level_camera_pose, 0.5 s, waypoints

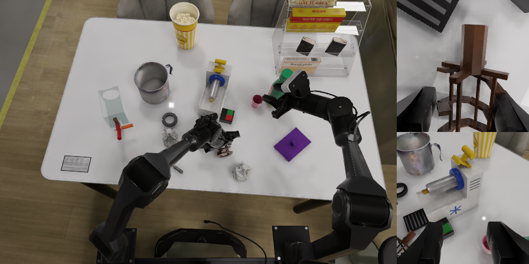R 240 736 436, -61 53 58, 69 0 73, 38. L 92 949 339, 26 96 13, 94 -29 21, 48. Camera 978, 1 92 38, 100 -1 0
R560684359439553558569500573038 L523737335526596513594471521048

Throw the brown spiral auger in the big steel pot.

R560684359438553558569500573038 L521731336525596514594472521044
